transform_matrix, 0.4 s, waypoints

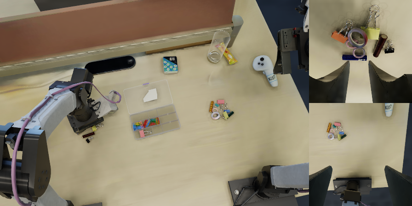R 272 -359 317, 44 -1 -90, -3 -100 0, 87. L 295 263 32, -1 3 -100, -95 -32 0, 31. Camera 3 43 868, 38 -6 -92, -16 -99 0
right matrix: 0.896 -0.030 0.444 0.272 -0.028 -1.000 -0.009 -0.359 0.444 -0.004 -0.896 0.317; gripper: 0.087
left matrix: 0.323 -0.947 -0.010 0.295 -0.946 -0.323 0.027 0.263 -0.029 0.001 -1.000 0.032; gripper: 0.031

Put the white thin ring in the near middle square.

right matrix: 0.895 -0.029 0.444 0.272 -0.028 -1.000 -0.010 -0.359 0.444 -0.004 -0.896 0.317
left matrix: 0.292 -0.957 0.009 0.297 -0.956 -0.291 0.018 0.257 -0.014 -0.014 -1.000 0.038; gripper: 0.032
